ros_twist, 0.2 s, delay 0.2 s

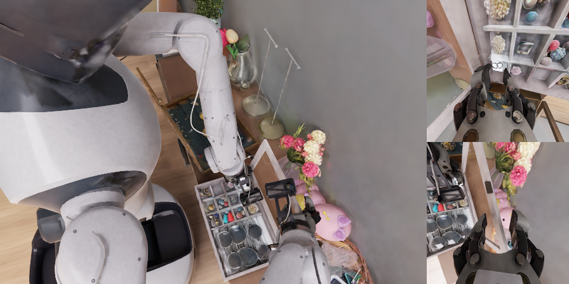R 431 -207 236, 48 60 -64, 87 -23 43, 51. L 357 -18 44, 29 -1 -96, -96 0 -29, 23. Camera 140 -361 978, 16 48 -86, 95 -31 0

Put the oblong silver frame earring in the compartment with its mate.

right_twist: {linear: {x: 0.000, y: 0.000, z: 0.000}, angular: {x: 0.00, y: 0.00, z: 0.00}}
right_gripper: {position: 0.050}
left_twist: {linear: {x: -0.022, y: 0.015, z: 0.071}, angular: {x: 0.00, y: 0.00, z: 0.00}}
left_gripper: {position: 0.023}
